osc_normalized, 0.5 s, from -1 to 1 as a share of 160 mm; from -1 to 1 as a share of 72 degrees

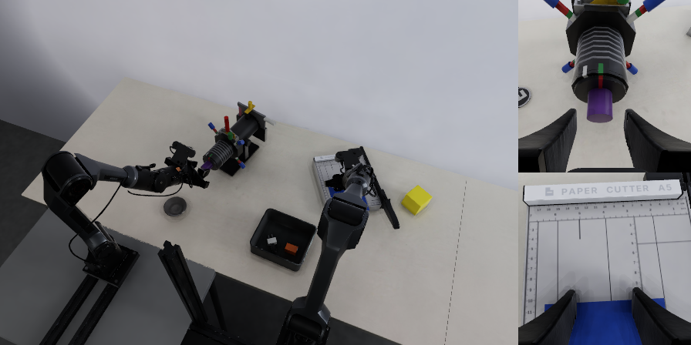R 513 -281 54, 45 22 -86, 46 -89 1, 51. L 347 166 125, 76 -20 -62, -26 -97 -1, 44. Camera -275 -278 1154, 54 21 -82, 36 -93 0

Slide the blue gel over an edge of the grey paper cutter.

[0.019, 0.015, 0.209, 0.000, -0.002, -0.001, -0.01, 0.000, 0.000, 0.000, 0.000, 0.000, 0.000, 0.11]
